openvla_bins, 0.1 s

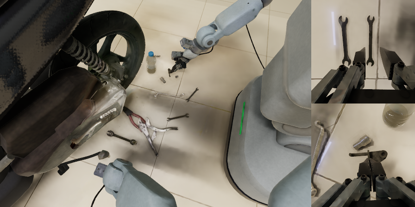R 96 -189 1094, -50 44 75, -10 -89 45, 3. L -138 343 821, -9 42 90, 31 -85 43, 23. Camera 956, 0 -46 -89

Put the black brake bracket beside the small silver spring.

125 111 135 129 135 143 0 128 128 128 128 128 128 60
